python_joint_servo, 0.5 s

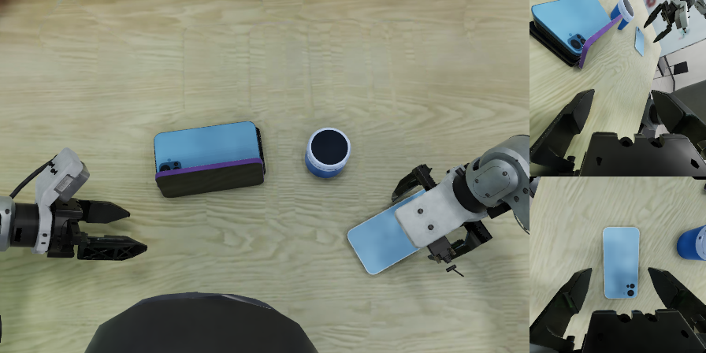R joints -48 -73 46 13 8 -25 80, 222 -211 57, -19 32 -93, 88 48 -1, 81. L joints -20 63 3 -9 -44 69 -72, 204 153 92, 4 -85 -53, -58 -45 68, 81. Camera 111 -15 705, 26 0 -97, 1 -100 0
right.servo_j([-0.843, -1.271, 0.805, 0.221, 0.142, -0.431, 1.395])
right.gripper.move(0.081)
left.servo_j([-0.345, 1.102, 0.046, -0.153, -0.760, 1.212, -1.255])
left.gripper.move(0.081)

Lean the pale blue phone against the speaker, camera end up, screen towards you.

right.servo_j([-0.814, -1.135, 0.852, 0.314, 0.007, -0.441, 1.284])
left.gripper.move(0.082)
